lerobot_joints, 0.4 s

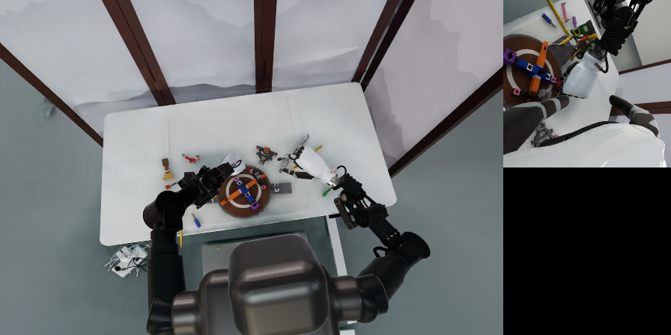R joints 29 -34 46 82 -91 -19 35, 415 -102 264, 9 89 -44, 46 36 81, 41, tips -32 125 186, -37 181 193, -34 130 137, -57 133 135, -75 133 133. L joints -83 4 28 -53 90 -8 0, 486 80 34, -11 21 -97, 48 -84 -24, 28, tips 48 128 182, 54 171 190, 48 129 136, 70 130 131, 89 132 128. Camera 40 19 1244, 36 -2 -93, -8 -100 -2
{"right_j1.pos": 29.3, "right_j2.pos": -34.1, "right_j3.pos": 45.8, "right_j4.pos": 81.6, "right_j5.pos": -90.9, "right_j6.pos": -18.8, "right_j7.pos": 34.5, "right_grip.pos": 45, "right_thumb_x.pos": -31.9, "right_thumb_y.pos": 125.5, "right_thumb_z.pos": 185.8, "right_index_x.pos": -37.0, "right_index_y.pos": 181.0, "right_index_z.pos": 193.0, "right_middle_x.pos": -34.4, "right_middle_y.pos": 130.3, "right_middle_z.pos": 137.1, "right_ring_x.pos": -57.1, "right_ring_y.pos": 132.6, "right_ring_z.pos": 135.4, "right_little_x.pos": -75.4, "right_little_y.pos": 132.6, "right_little_z.pos": 133.3, "left_j1.pos": -82.5, "left_j2.pos": 3.8, "left_j3.pos": 28.3, "left_j4.pos": -53.0, "left_j5.pos": 90.1, "left_j6.pos": -8.0, "left_j7.pos": -0.3, "left_grip.pos": 30, "left_thumb_x.pos": 47.7, "left_thumb_y.pos": 127.6, "left_thumb_z.pos": 181.9, "left_index_x.pos": 54.1, "left_index_y.pos": 170.9, "left_index_z.pos": 189.7, "left_middle_x.pos": 47.9, "left_middle_y.pos": 129.1, "left_middle_z.pos": 135.6, "left_ring_x.pos": 69.5, "left_ring_y.pos": 130.2, "left_ring_z.pos": 131.0, "left_little_x.pos": 88.6, "left_little_y.pos": 132.1, "left_little_z.pos": 128.1}

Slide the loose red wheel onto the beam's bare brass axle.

{"right_j1.pos": 29.3, "right_j2.pos": -34.1, "right_j3.pos": 45.8, "right_j4.pos": 81.6, "right_j5.pos": -90.9, "right_j6.pos": -18.8, "right_j7.pos": 34.5, "right_grip.pos": 50, "right_thumb_x.pos": -31.7, "right_thumb_y.pos": 126.2, "right_thumb_z.pos": 185.5, "right_index_x.pos": -36.9, "right_index_y.pos": 180.2, "right_index_z.pos": 192.9, "right_middle_x.pos": -34.4, "right_middle_y.pos": 130.3, "right_middle_z.pos": 137.1, "right_ring_x.pos": -57.1, "right_ring_y.pos": 132.6, "right_ring_z.pos": 135.4, "right_little_x.pos": -75.4, "right_little_y.pos": 132.6, "right_little_z.pos": 133.3, "left_j1.pos": -82.7, "left_j2.pos": 3.9, "left_j3.pos": 28.2, "left_j4.pos": -53.8, "left_j5.pos": 90.0, "left_j6.pos": -8.1, "left_j7.pos": 0.3, "left_grip.pos": 0, "left_thumb_x.pos": 47.9, "left_thumb_y.pos": 126.9, "left_thumb_z.pos": 182.2, "left_index_x.pos": 54.1, "left_index_y.pos": 171.0, "left_index_z.pos": 189.7, "left_middle_x.pos": 47.9, "left_middle_y.pos": 129.1, "left_middle_z.pos": 135.6, "left_ring_x.pos": 69.5, "left_ring_y.pos": 130.2, "left_ring_z.pos": 130.9, "left_little_x.pos": 88.6, "left_little_y.pos": 132.1, "left_little_z.pos": 128.1}
